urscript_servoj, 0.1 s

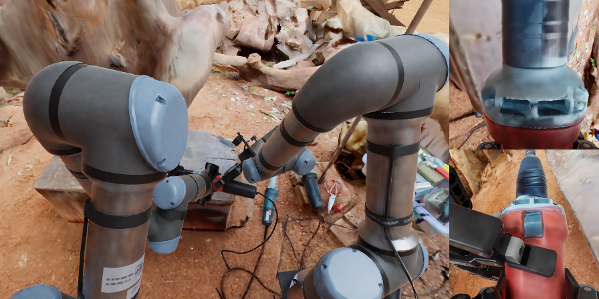R joints -74 -121 -130 -24 149 -41, 388 -86 143, -29 80 -52, 67 -22 -71, 58. L joints -114 -125 -142 42 78 -91, 399 -80 142, 55 -47 -69, 65 -27 70, 58. Camera -113 1 886, 66 -13 -74, -13 -99 6
servoj([-1.2862, -2.1155, -2.2691, -0.4260, 2.5936, -0.7079]) # right
rq_move(86) # right
servoj([-1.9823, -2.1747, -2.4863, 0.7313, 1.3598, -1.5859]) # left
rq_move(87) # left

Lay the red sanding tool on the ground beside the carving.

servoj([-1.2862, -2.1155, -2.2697, -0.4237, 2.5936, -0.7079]) # right
rq_move(36) # right
servoj([-1.9810, -2.1752, -2.4897, 0.7290, 1.3579, -1.5857]) # left
rq_move(204) # left
